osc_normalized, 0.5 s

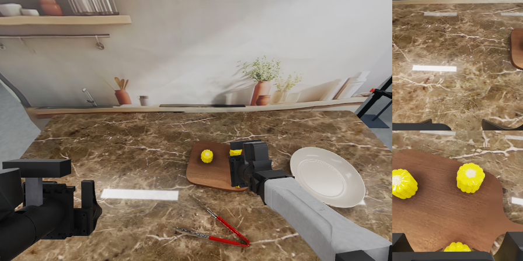R 473 -163 36, 65 8 -76, 13 -99 0, 39. L 297 252 204, 70 0 -71, 0 -100 0, 74. Camera 160 -7 625, 69 0 -73, 0 -100 0

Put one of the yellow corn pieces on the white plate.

[-0.029, -0.026, 0.253, 0.000, -0.046, -0.019, 1.00, 0.000, 0.000, 0.000, 0.000, 0.000, 0.000, -1.00]
